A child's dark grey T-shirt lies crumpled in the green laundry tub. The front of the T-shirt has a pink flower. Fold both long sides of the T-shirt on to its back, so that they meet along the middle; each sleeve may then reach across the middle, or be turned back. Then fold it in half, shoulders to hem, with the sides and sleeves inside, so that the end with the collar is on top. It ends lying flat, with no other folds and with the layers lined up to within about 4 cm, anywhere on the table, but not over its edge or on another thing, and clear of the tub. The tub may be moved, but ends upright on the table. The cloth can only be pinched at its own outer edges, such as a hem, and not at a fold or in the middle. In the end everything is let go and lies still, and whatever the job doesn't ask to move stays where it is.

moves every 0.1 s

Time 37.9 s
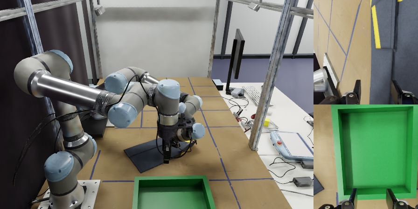C529 R509656425500600500499500400046 L514704523458565563536576445046

L528496464454500471500
L528498464453500470500
L528499464452500470500
L527500465452500470500
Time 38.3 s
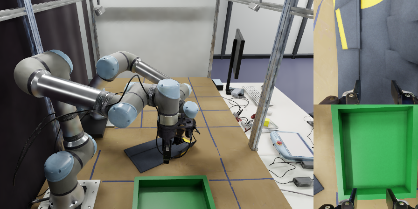C529 R509656425500600500499500400046 L521704514478592532551539423046

L523509470459501474500
L519518475467501479500
L512529484478501486500
L507537490487501491500
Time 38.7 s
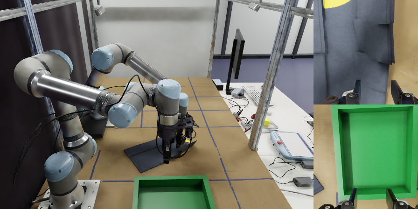C529 R509656425500600500499500400046 L526708508496600505555506417046

L504535495493500495500
L502531498497500497500
L500523500
L500515501
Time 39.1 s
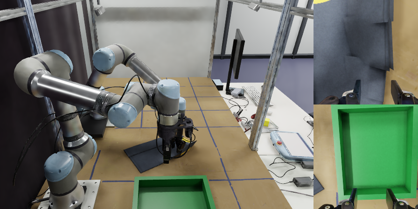C529 R509656425500600500499500400046 L527715507500600501555500416046

L500509501
L500505501
L500504501
L499502501
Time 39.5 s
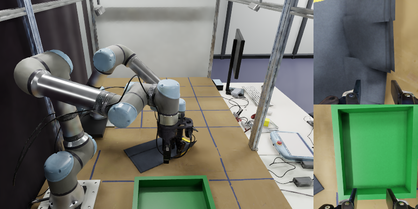C529 R509656425500600500499500400046 L527717507500600500555500416046

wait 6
L500499499
L500500498
L500500497
L500500496
L500501495
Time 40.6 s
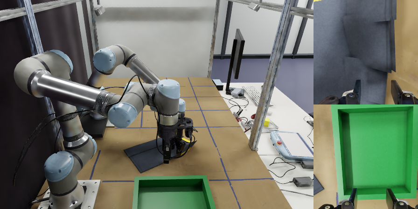C529 R509656425500600500499500400046 L527717507500600500555500416046

L499501495
L499502495
L499503496
L499503496
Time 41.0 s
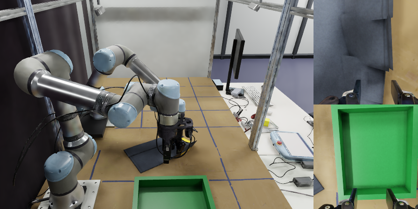C529 R509656425500600500499500400046 L526717506500600500555500416046

L499503496
L499503496
L499503496
L499503495
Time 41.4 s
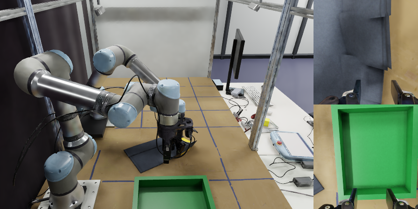C529 R509656425500600500499500400046 L526717505500600500555500416046

L499503495
L499502495
L499502496
L499502496
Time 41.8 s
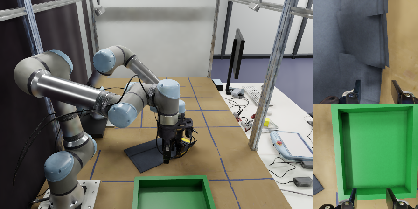C529 R509656425500600500499500400046 L526718504500600500555500416046

L499503496
L499503496
L499503496
L499503496
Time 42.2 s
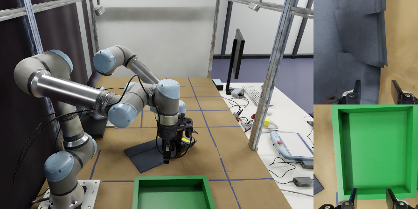C529 R509656425500600500499500400046 L526718504500600500555500416046

L499503495
L499503495
L499503496
L499503497
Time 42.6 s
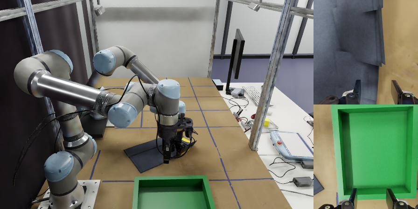C529 R509656425500600500499500400046 L526718503500600500555500416046

L499504498
L499505498
L499505499
L500504499
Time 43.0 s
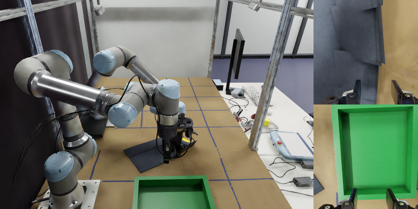C529 R509656425500600500499500400046 L526719502500600501555500416046

L500504499
L500505500
L500505500
L500505500
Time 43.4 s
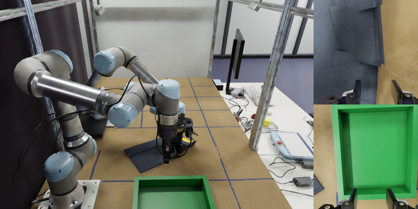C529 R509656425500600500499500400046 L526720502500600500555500416046

L499505500
L499505500
L499505500
L499506500
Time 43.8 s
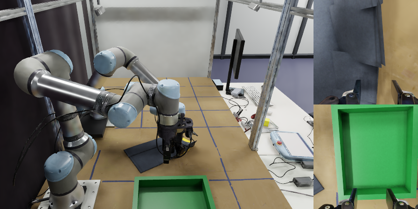C529 R509656425500600500499500400046 L526720502500600500555500416046

L499506500
L499505500
L500505500
L500505500
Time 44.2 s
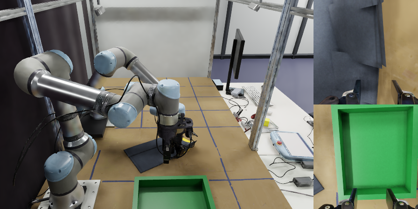C529 R509656425500600500499500400046 L526721502500600500555500416046

L500505500
L500506500
L499505500
L499505500
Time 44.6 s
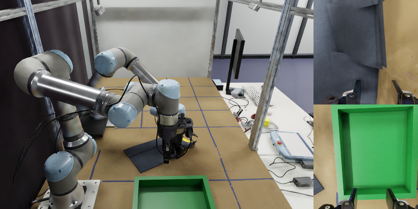C529 R509656425500600500499500400046 L526722502500600500555500416046

L499505500
L499505500
L499506500
L500505500
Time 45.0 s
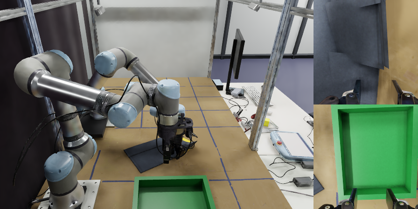C529 R509656425500600500499500400046 L526723502500600500555500416046

L500504500500500501460
L500503500500500501460
L500502500500500501460
hold
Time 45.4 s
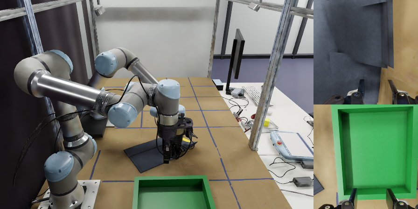C529 R509656425500600500499500400046 L526724502500600501555501416027

L500501500499500500465
L500501500499500500481
L500500500500500500488
L499500500500500500488
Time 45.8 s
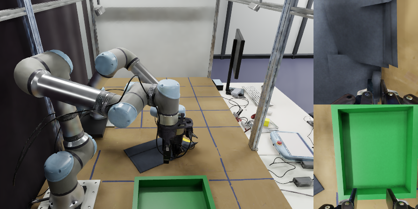C529 R509656425500600500499500400046 L526724502499600500555500416012

L499500500500500500488
hold
L499496500497502498490
L500492500493503496490
L499480502483507490490
L500469503475509485490
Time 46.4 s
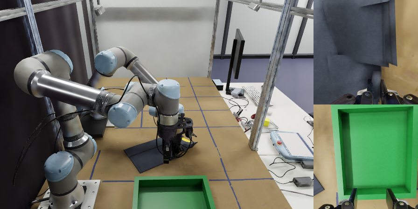C529 R509656425500600500499500400046 L526723502503600494553494415012

L497457508466508480490
L494448513460506477490
L488445523456503475490
L483444532454502475490
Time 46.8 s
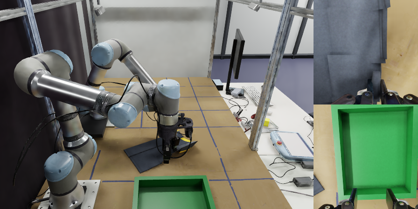C529 R509656425500600500499500400046 L525713505519591464544459420012

L477453544456501476490
L472461553458501477490
L469479558463501480490
L467493561466500481490
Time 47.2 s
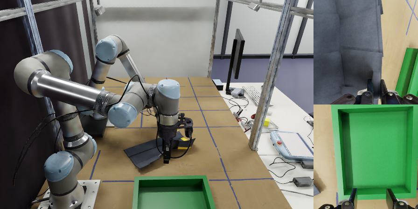C529 R509656425500600500499500400046 L519704517534568435533427441012

L468512557473500485490
L470527552479500489490
L476529540486500492490
L482528531491500495490
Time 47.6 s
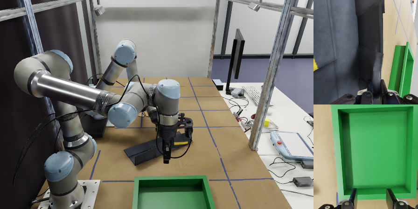C529 R509656425500600500499500400046 L512709529541550424524414456012

L489519519495500497534
L494511512497500498534
L497505506499500499534
L499502503500500500534
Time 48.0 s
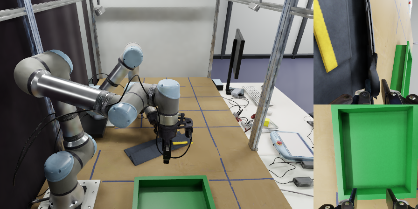C529 R509656425500600500499500400046 L509712533542547422522412459026

L497493507500500500528
L495485511500500500511
L493474519501502499500
L493465526503504498500
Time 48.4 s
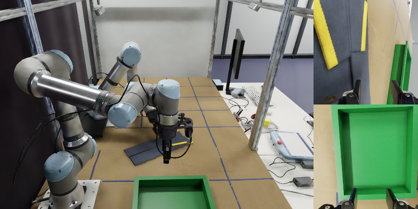C529 R509656425500600500499500400046 L508709535542547422522412458046

L501470526510515495500
L509478524517525492500
L518488521523534489500
L524494519527540487500
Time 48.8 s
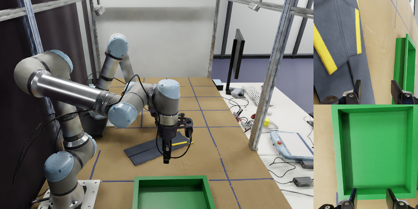C529 R509656425500600500499500400046 L510704541532554422511416446046

L528497517530545486500
L529498516532547485500
L530498516532548485500
L530498516532548485500
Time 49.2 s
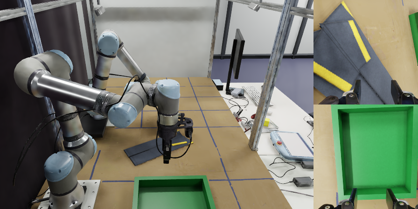C529 R509656425500600500499500400046 L517705545512571431478434428046

L531499517531547486500
L531500517531546486500
L532502517531546486500
L533502517531546486500
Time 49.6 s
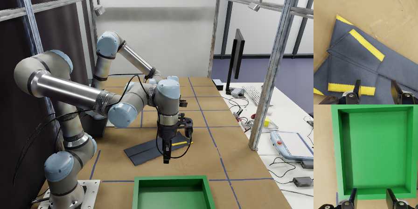C529 R509656425500600500499500400046 L524705549498587450444458429046

L534502517531546486500
L534501517531545486500
L534502517531545486500
L534503516531545486500
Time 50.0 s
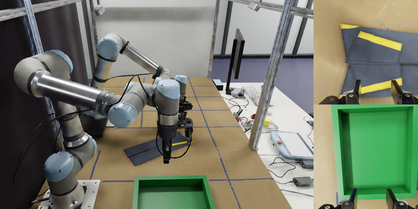C529 R509656425500600500499500400046 L531706553494596473419479445046

L529513514527538488500
L525522511522531490500
L518532507515521493500
L512540504509513496500
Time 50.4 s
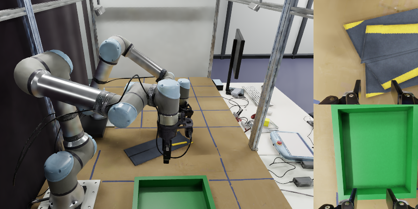C529 R509656425500600500499500400046 L538711557499600497404498471046

L507537502505507498500
L503532501502503499500
L501523501
L501514500
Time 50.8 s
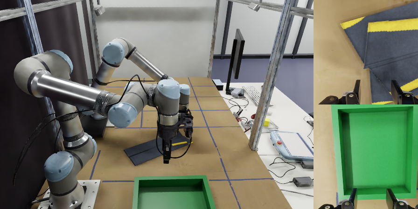C529 R509656425500600500499500400046 L539719557500600499403500475046

L500508500
L500504500
hold
hold
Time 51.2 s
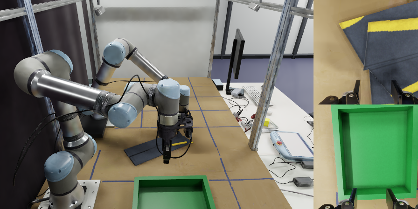C529 R509656425500600500499500400046 L539720557500600499403500475046

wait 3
L502503504
L504506507
L505508510
L507510513
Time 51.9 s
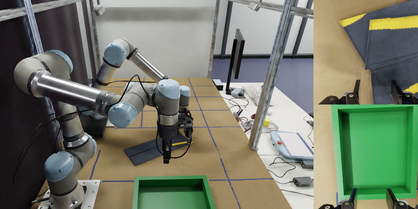C529 R509656425500600500499500400046 L540721558500600500403500475046

L505509511500500500460
L504507508500500500460
L502504505500500500460
L501502503
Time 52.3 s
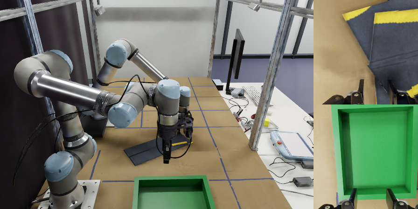C529 R509656425500600500499500400046 L541723560500600500403500475027

L501501502500500500465
L500501502500500500480
L500501501500500500487
L500501501500500500488
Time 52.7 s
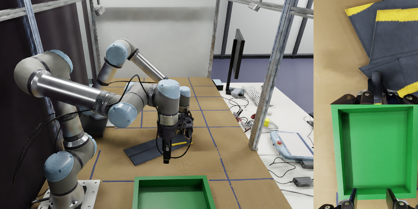C529 R509656425500600500499500400046 L541723560500600500403500475012

L499493500503499500488
L498484500506498500490
L494462497512496499490
L490440495518494497490
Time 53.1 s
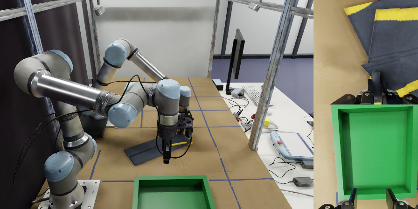C529 R509656425500600500499500400046 L540720560500600504404501474011

L482422490518494494490
L474411486517494492490
L462409480515494490490
L453410475513494489490
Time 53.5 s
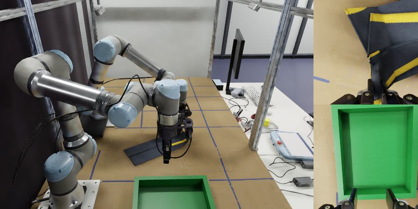C529 R509656425500600500499500400046 L536704558503598518405509470011

L443417470512493488490
L435425467511493488490
L428435464510493487490
L423442461509493487490
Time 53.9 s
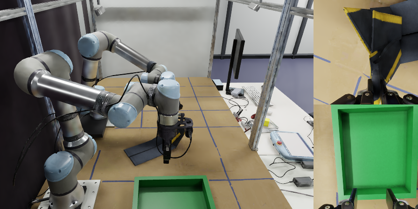C529 R509656425500600500499500400046 L520683549512595529409522466011

L417456458509493487490
L413466456508493486490
L410482455508493486490
L408493454507493485490
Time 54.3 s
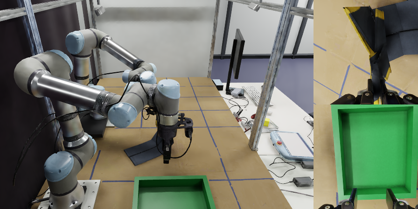C529 R509656425500600500499500400046 L500674538520591537414535463011

L409507455507493485490
L410518456506493485490
L415532458505494486490
L418544460504494487490
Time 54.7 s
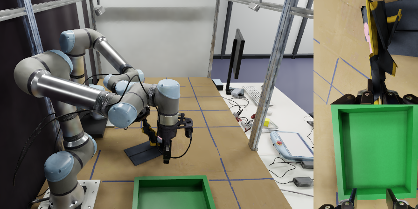C529 R509656425500600500499500400046 L479678526529585544421547461011

L432552467502496491490
L445555473501497493490
L459554480500498496490
L468553484
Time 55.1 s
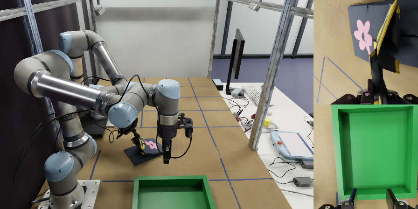C529 R509656425500600500499500400046 L465691518533583546425552459011

L474551487
L477550489
L481542491
L485534493
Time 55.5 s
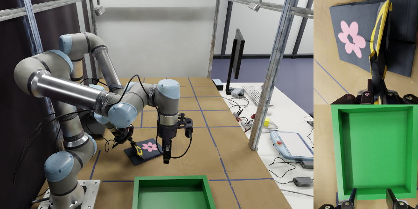C529 R509656425500600500499500400046 L460702516533582546426553459011

L490522495500500500534
L494513497500500500534
L497506498500500500534
L498503499500500500534
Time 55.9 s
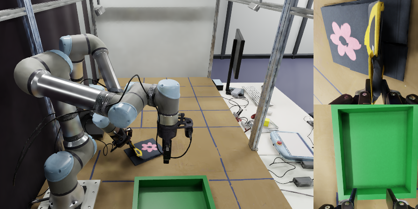C529 R509656425500600500499500400046 L458706515533582546426553459026

L498493499500500500528
L498484499500500500512
L499466498
L501449497
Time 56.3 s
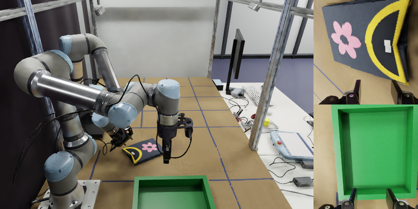C529 R509656425500600500499500400046 L457704514533582546425553460045

L512439499491501507500
L522433501483502514500
L535432505474504521500
L545431508467505526500
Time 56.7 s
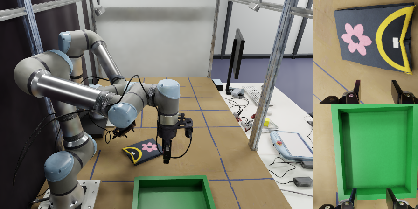C529 R509656425500600500499500400046 L462689515525590536420540455046

L547436509466505526500
L547440508467505525500
L538451507473504520500
L530461506479503515500
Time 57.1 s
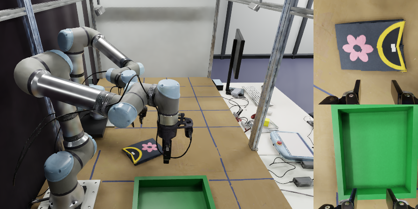C529 R509656425500600500499500400046 L472676517506599510413510451046

L520473504486502510500
L512483502491501505500
L507489501495500503500
L504493501
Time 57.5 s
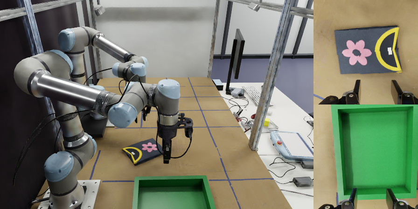C529 R509656425500600500499500400046 L476672517500600501413500452046

L502495501
L501496501
L501497501
hold
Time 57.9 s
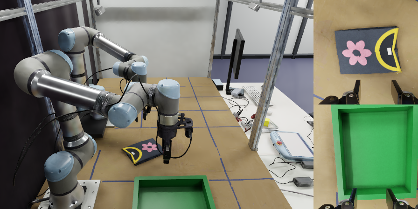C529 R509656425500600500499500400046 L476671518499600500413499451046

hold
hold
hold
hold
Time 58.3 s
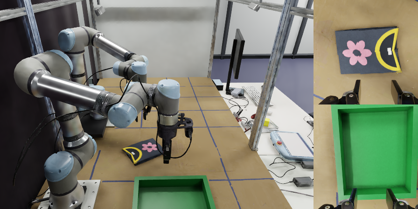C529 R509656425500600500499500400046 L476670518499600500413499451046

hold
hold
hold
hold
